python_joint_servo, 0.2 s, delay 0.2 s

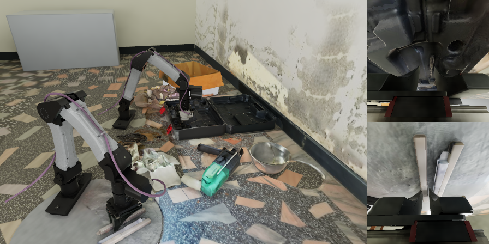R joints -20 98 52 -45 0 -66, 227 -429 23, -1 0 -100, 71 -71 0, 16. L joints -2 114 78 -54 0 73, 354 334 38, 1 1 -100, -96 -26 -1, 42. Camera 523 -958 729, -12 87 -48, 99 13 0
right.servo_j([-0.356, 1.705, 0.910, -0.778, 0.001, -1.145])
right.gripper.move(0.016)
left.servo_j([-0.028, 1.983, 1.367, -0.944, -0.005, 1.277])
left.gripper.move(0.042)

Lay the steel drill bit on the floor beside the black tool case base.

right.servo_j([-0.356, 1.706, 0.903, -0.774, 0.001, -1.145])
right.gripper.move(0.000)
left.servo_j([-0.021, 1.983, 1.362, -0.942, -0.002, 1.275])
